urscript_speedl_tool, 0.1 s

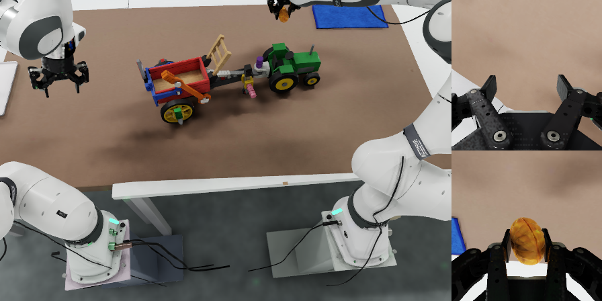R 206 772 925, 0 98 20, -99 3 -14, 40. L -473 730 549, -32 94 -11, 83 34 44, 78. Camera 914, 0 90 44, 100 0 0

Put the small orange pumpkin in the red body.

speedl(in_tool([0.012, 0.161, -0.125, 0.00, 0.00, 0.00]), a=5) # right
rq_move(252) # right
speedl(in_tool([0.000, 0.000, 0.000, 0.00, 0.00, 0.00]), a=5) # left
rq_move(28) # left
